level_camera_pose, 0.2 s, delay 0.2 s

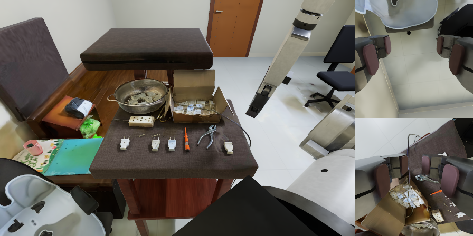R 271 368 481, -9 99 13, -55 7 -83, 39. L -616 540 56, 4 100 -4, 99 -5 -10, 102. Base. Head -35 40. Camera 515, 0 65 76, 100 0 0
R568592370491599513445507417039 L346635264504600496599495490102 B500500500 E500500

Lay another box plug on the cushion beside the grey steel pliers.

R568592370491599514445507417101
